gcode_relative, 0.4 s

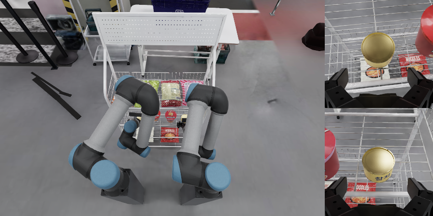R 477 -180 -196, 72 0 -70, 0 -100 0, 85. L 483 192 -196, 57 -5 -82, -9 -100 0, 85. Camera -150 -9 1033, 53 1 -85, 2 -100 0

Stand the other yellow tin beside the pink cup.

T1 G91 G1 X-0.2 Y-0.1 Z0.3 A0.0 B-0.1 C0.0 S84.5
T2 G91 G1 X0.0 Y0.0 Z0.0 A0.0 B0.0 C0.0 S85.0
